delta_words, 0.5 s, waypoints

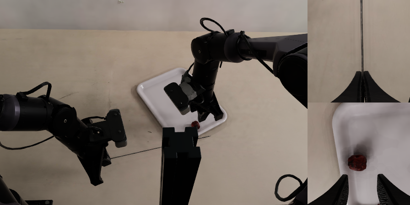R 123 623 461, 2 100 -5, -45 6 89, 33. L -118 620 314, 29 95 8, 27 0 -96, 1. Camera 687, 0 78 62, 100 0 0

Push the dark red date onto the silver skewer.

R left 4 down 2 near 4 tipnear 2 tipright 1 close 1 L right 2 away 2 tipaway 0 close 1
